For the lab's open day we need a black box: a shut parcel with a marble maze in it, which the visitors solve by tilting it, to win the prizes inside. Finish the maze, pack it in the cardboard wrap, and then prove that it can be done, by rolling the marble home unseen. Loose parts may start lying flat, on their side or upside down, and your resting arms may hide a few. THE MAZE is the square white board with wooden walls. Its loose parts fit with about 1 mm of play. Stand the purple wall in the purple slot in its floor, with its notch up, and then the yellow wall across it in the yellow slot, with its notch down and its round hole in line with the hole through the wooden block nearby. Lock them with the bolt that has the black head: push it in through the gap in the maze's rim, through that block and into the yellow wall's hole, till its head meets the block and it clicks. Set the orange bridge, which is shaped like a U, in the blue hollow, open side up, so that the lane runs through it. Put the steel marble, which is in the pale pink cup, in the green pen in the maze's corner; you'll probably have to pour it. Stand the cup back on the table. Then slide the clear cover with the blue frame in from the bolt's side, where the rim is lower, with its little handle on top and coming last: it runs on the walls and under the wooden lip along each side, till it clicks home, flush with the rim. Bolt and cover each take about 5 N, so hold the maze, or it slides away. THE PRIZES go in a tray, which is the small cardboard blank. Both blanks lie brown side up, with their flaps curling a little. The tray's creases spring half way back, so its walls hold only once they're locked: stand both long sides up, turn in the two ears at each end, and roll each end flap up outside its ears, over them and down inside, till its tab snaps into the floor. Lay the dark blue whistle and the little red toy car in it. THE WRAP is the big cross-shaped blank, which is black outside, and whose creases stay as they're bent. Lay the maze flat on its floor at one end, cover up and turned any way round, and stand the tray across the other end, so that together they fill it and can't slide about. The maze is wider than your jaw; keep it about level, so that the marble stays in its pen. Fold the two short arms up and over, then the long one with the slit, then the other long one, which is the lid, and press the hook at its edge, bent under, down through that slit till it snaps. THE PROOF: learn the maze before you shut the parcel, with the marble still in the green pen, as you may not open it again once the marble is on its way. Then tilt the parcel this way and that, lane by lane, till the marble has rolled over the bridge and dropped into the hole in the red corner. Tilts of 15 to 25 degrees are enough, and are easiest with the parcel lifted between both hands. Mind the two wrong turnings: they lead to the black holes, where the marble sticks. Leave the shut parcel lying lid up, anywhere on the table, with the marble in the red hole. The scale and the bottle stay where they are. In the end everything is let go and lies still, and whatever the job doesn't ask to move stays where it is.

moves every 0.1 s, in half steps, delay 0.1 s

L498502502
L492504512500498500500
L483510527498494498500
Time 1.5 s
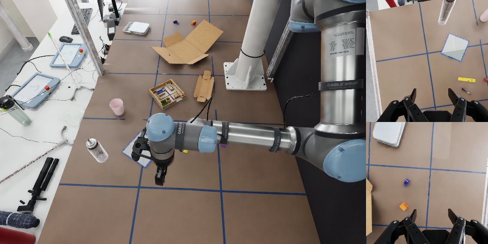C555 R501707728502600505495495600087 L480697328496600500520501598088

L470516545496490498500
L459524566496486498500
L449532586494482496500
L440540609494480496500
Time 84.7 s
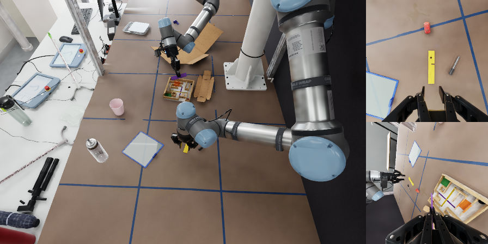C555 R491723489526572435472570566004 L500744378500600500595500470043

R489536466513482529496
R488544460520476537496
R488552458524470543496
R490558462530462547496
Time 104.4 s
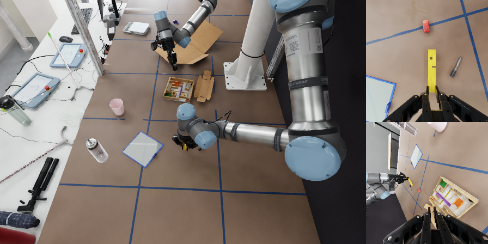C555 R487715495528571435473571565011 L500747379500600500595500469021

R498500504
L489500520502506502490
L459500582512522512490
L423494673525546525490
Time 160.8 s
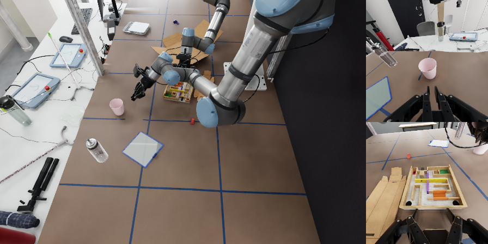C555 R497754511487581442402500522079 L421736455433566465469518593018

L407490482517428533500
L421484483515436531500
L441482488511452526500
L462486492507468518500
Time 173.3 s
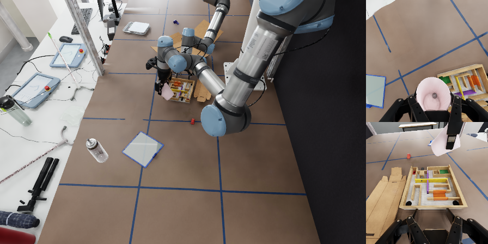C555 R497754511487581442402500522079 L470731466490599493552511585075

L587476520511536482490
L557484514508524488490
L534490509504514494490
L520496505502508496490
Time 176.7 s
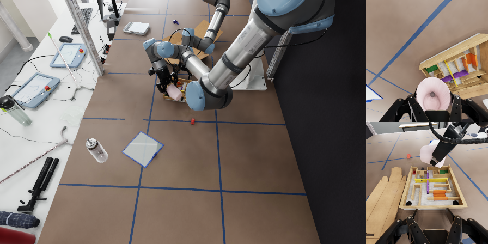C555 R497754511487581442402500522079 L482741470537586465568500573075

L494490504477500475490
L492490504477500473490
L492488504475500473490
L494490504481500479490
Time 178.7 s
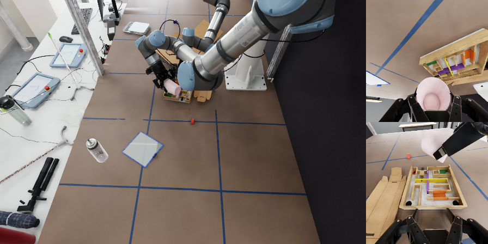C555 R497754511487581442402500522079 L481733472551571452568500573075

hold
hold
hold
hold
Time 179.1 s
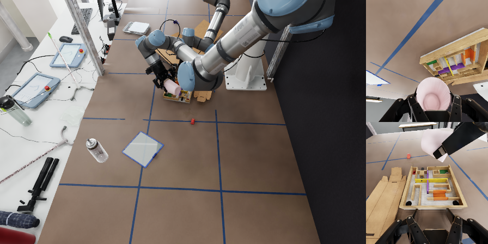C555 R497754511487581442402500522079 L481733472551571452568500573075

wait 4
L494502498502500504490
L480512491503498514490
L459524480507498530490
L435532471512494548490
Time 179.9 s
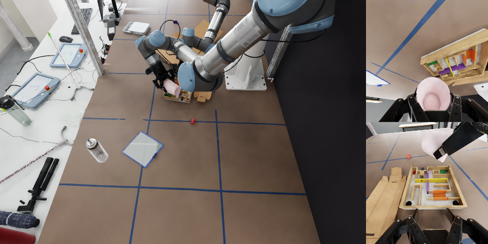C555 R497754511487581442402500522079 L480734471550572452568501573075

L413534466517490565490
L399524466525486581490
L393506472532480589490
L395480480540474592490
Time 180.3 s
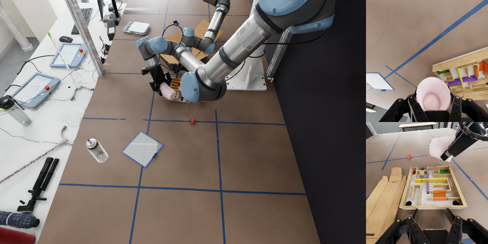C555 R497754511487581442402500522079 L471738467532585459564513576075

L405456488544470588490
L422436495547470580490
L440428500543472566490
L460436504536478549490
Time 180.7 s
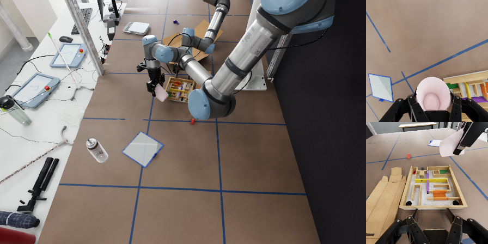C555 R497754511487581442402500522079 L459735465502597476548520585075

L476452503523486531490
L488470502515492519490
L494484502508496510490
L498492500504498506490
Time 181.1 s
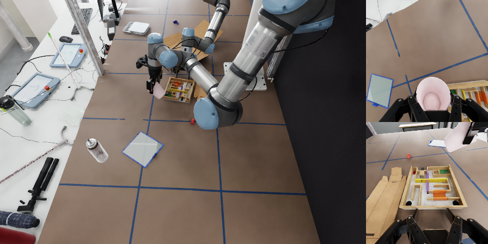C555 R497754511487581442402500522079 L455728465487598487539517590075

L498496500
hold
L494502500
L484512499500498508490
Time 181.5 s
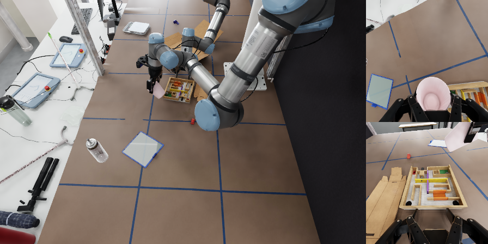C555 R497754511487581442402500522079 L455728466485598489538516591075

L466524495501496520490
L446540492501494532490
L430552491506492544490
L416556489510488556490
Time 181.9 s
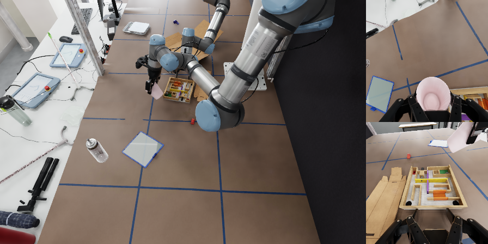C555 R497754511487581442402500522079 L451729465478597489536518592075

L408554490515486563490
L408548490521482571490
L411536488527480573490
L423524485533480575490
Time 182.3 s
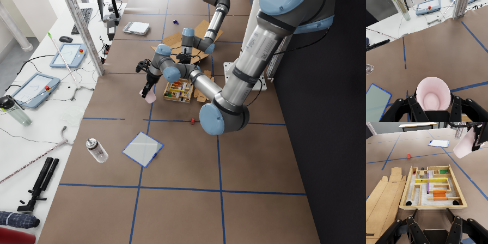C555 R497754511487581442402500522079 L440735464454589492525521594075

L437512483539480570490
L451500478541480566490
L467494477538482558490
L479490477534484547490
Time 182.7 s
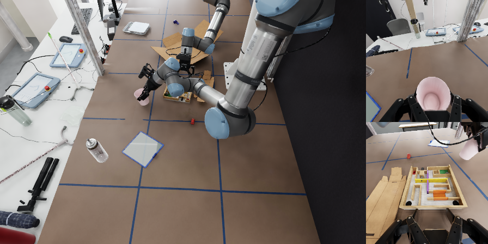C555 R497754511487581442402500522079 L431737462430572499512512599075

L489492480525488535490
L495496486517492521490
L500500492510496512490
L502504496504498506490
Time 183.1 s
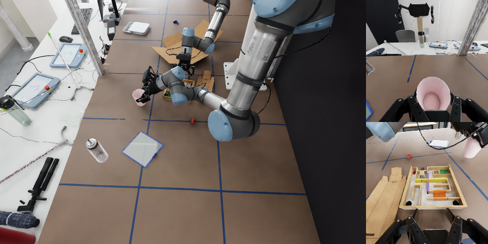C555 R497754511487581442402500522079 L429735459419559503505501600075

L502506498
L502506500
L502506500
L502504502
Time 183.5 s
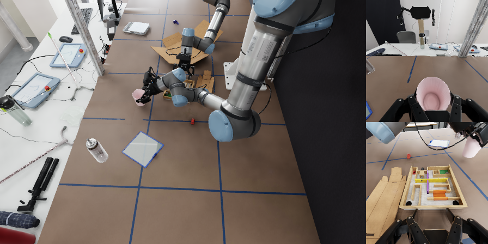C555 R497754511487581442402500522079 L429735459418557504504500600075

hold
hold
hold
L498504502
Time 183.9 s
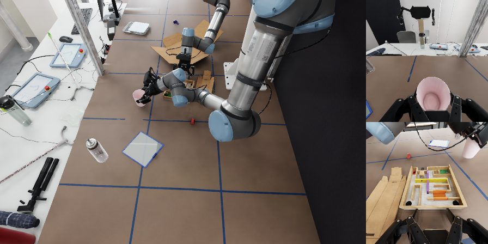C555 R497754511487581442402500522079 L429736459418557503504500600075

L498508502
L498510500
L500512500
L500512500
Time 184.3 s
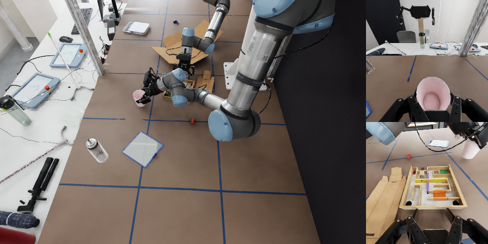C555 R497754511487581442402500522079 L429737459418557503504500600075

L500510500
L500508500
L500508500
L500506500
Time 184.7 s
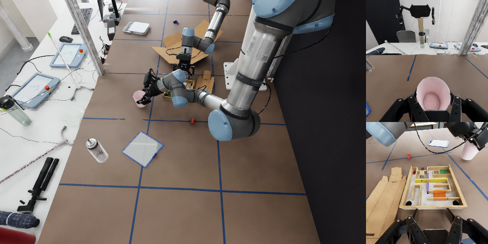C555 R497754511487581442402500522079 L429738459418558503504501600075

L498506500
L498506500
L498506500
L500506500
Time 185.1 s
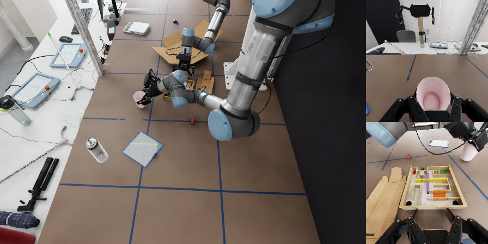C555 R497754511487581442402500522079 L429739459418558503504501600075

L500508500
L500508500
L500508500
L500506502
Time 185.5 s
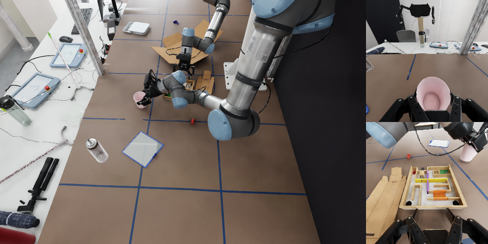C555 R497754511487581442402500522079 L429740459418558503504501600075

L498506502
hold
hold
hold
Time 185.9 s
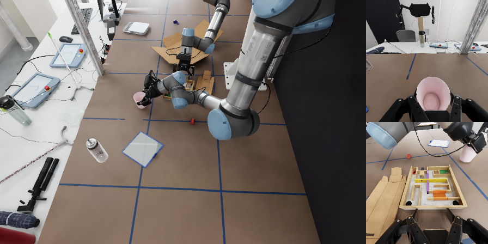C555 R497754511487581442402500522079 L429741459418558503504501600075

hold
hold
L500498500500500500514
L500498500500500500513
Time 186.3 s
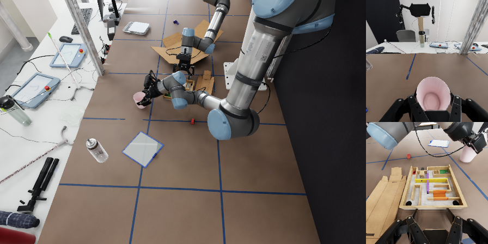C555 R497754511487581442402500522079 L429741459418557503504500600075

L500498500500500500513
L500498500500500500513
L500498498500500500513
L500498498
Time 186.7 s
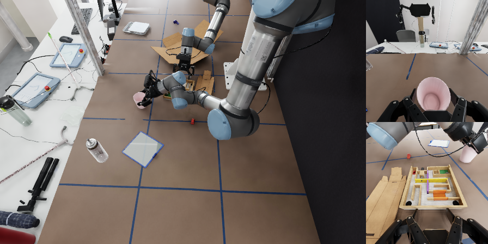C555 R497754511487581442402500522079 L429741459418557503504500600088

L500500498
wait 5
L510494500
L520486499
L530480499
L536476501
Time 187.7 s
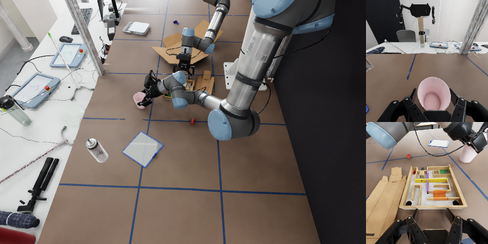C555 R497754511487581442402500522079 L429740459418557503504500600087

L542474502
L542474502
L538468502
L534466503
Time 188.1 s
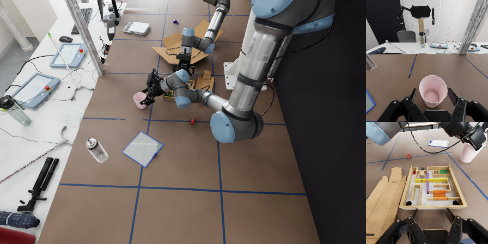C555 R497754511487581442402500522079 L434737459418557503504500600087

L530462501
L528460501
L528458501
L526460503
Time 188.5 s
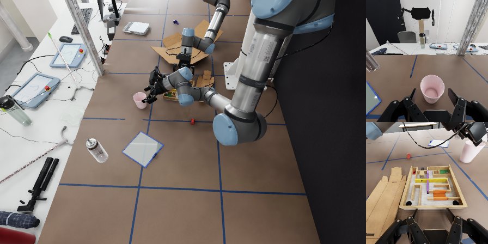C555 R497754511487581442402500522079 L437733458418557503504500600087

L522458503
L518456503
L514454503
L512452502
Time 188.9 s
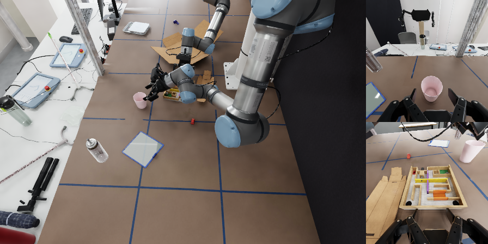C555 R497754511487581442402500522079 L440728458418557503504500600087

L510452502
L508450500
L506462502
L504474502
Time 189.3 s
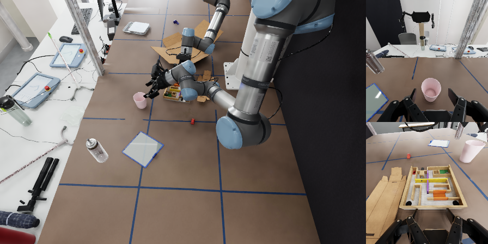C555 R497754511487581442402500522079 L441722458418557503504500600087

L502486502
L500492502
L500496502
hold
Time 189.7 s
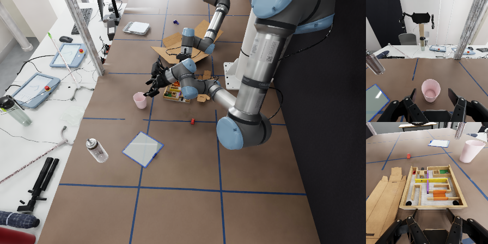C555 R497754511487581442402500522079 L441720459418557503504500600087

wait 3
L498504494500500498500
L493516474502496492500
L488534444503490484500
L482556407505484474500
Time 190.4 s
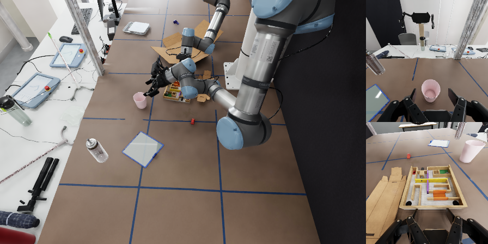C555 R497754511487581442402500522079 L441720458419558503504500600087

L480578365506474462500
L483592329508466452500
L490598294512456443500
L505598268515446437500
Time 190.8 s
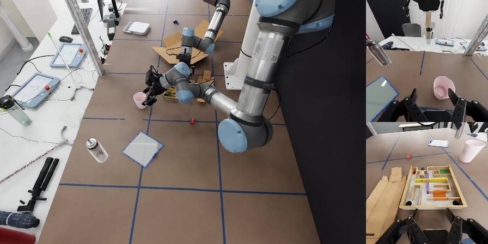C555 R497754511487581442402500522079 L439728444428569498495498600087

L522592249521436433500
L524568303518448449500
L538558300520442447500
L552546302524436447500
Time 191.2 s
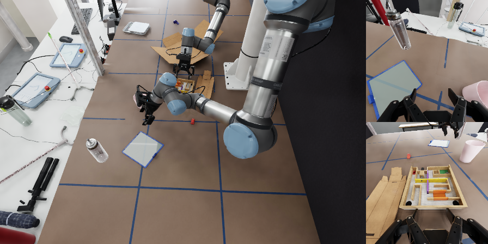C555 R497754511487581442402500522079 L440739417449585490472495596087

L568536295528428443500
L580526297532422441500
L586514312532420445500
L585502338532424449500
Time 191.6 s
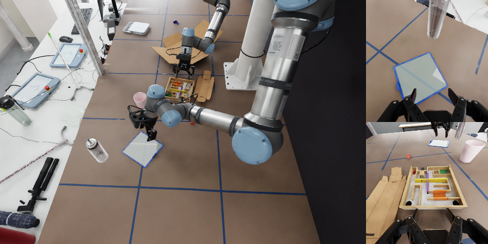C555 R497754511487581442402500522079 L447744394473596488445495584087

L579494367530430457500
L566488397527442465500
L549490426519456473500
L532492453513470483500
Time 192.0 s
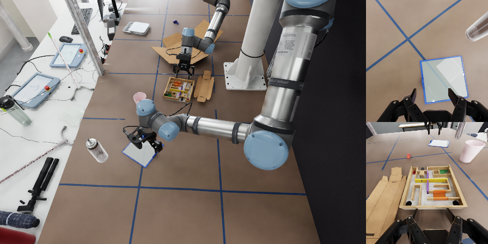C555 R497754511487581442402500522079 L456743377494600496423498564087

L519496471508482490500
L511498484504490494500
L506500490
L504502494
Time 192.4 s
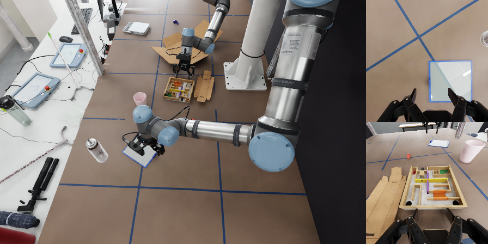C555 R497754511487581442402500522079 L459742373500600500417500556087

L502502496
L502502496
hold
hold
